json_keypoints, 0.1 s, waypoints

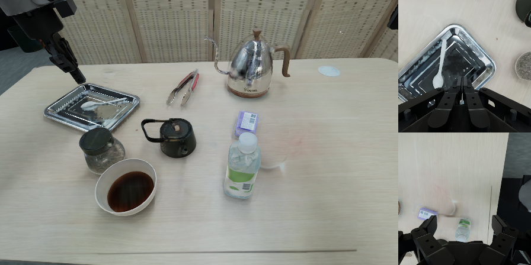R 331 -250 316, 1 -1 -100, -100 -3 -1, 85. L 571 316 139, -3 -17 -98, -92 -39 9, 1. Camera 117 -11 403, 68 2 -73, 1 -100 -2
{"right": {"points": [329.4, -248.8, 435.5, 383.2, -249.0, 316.1, 278.3, -251.7, 315.0]}, "left": {"points": [574.2, 337.0, 256.8, 561.3, 312.3, 139.6, 580.7, 320.5, 137.7]}}

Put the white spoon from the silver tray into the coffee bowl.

{"left": {"points": [572.9, 335.7, 257.9, 561.0, 312.4, 140.4, 579.2, 320.5, 138.6]}}
